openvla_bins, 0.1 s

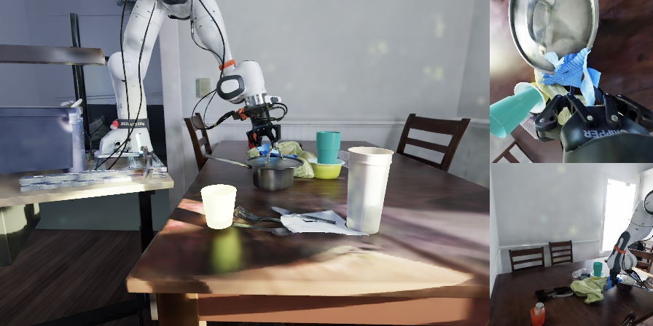R 90 -43 1078, 23 97 9, -84 16 52, 54. Camera 296, 0 -97 -23

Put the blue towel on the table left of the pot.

128 128 128 128 128 128 157
